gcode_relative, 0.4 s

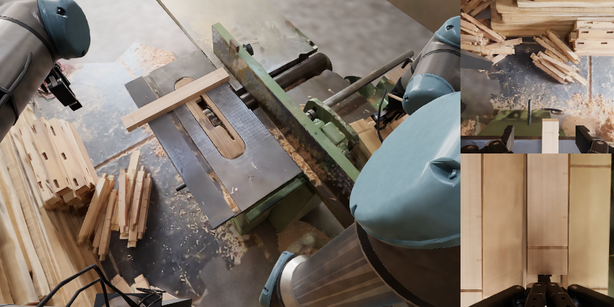R 492 -417 100, 0 0 -100, -40 92 0, 1. L 496 370 240, 0 0 -100, 83 55 0, 75. Camera 89 -4 755, 44 0 -90, 0 -100 -1

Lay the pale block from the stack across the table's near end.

T1 G91 G1 X-48.5 Y-21.1 Z0.4 A0.0 B0.0 C0.0 S0.0
T2 G91 G1 X0.0 Y0.0 Z0.0 A0.0 B0.0 C0.0 S74.9
